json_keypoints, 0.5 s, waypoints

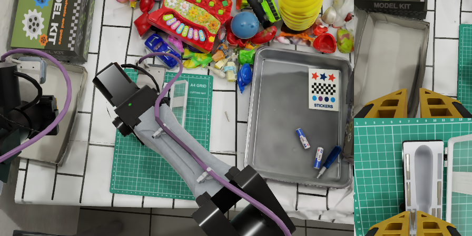R 334 67 47, 30 -2 -95, -1 -100 2, 2. L 291 259 174, 48 5 -88, 10 -100 -1, 7. Camera 143 -13 849, 21 2 -98, 10 -99 0
{"right": {"points": [297.4, 68.9, 161.4, 333.7, 78.1, 46.9, 333.6, 55.8, 47.2]}, "left": {"points": [233.5, 252.5, 278.8, 292.6, 245.0, 173.7, 289.9, 272.3, 173.8]}}

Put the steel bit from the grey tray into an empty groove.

{"right": {"points": [297.1, 68.6, 151.4, 331.3, 75.4, 36.1, 331.2, 55.4, 36.6]}, "left": {"points": [233.6, 252.5, 278.8, 292.6, 245.1, 173.7, 289.9, 272.3, 173.8]}}
